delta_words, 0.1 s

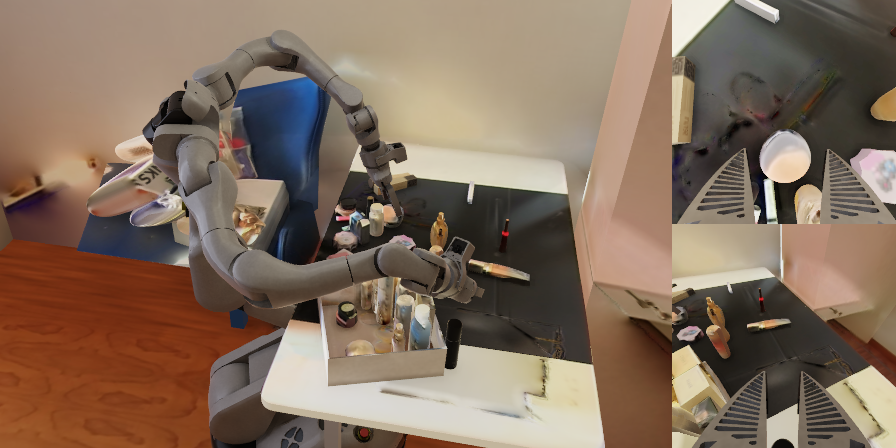R 327 1039 1243, 46 64 61, 80 0 -60, 41. L 183 1176 1831, 31 95 9, 32 -1 -95, 98. Camera 1248, 0 56 83, 100 0 0

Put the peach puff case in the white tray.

R right 0 open 1 L right 5 down 21 away 2 tipaway 1 open 1
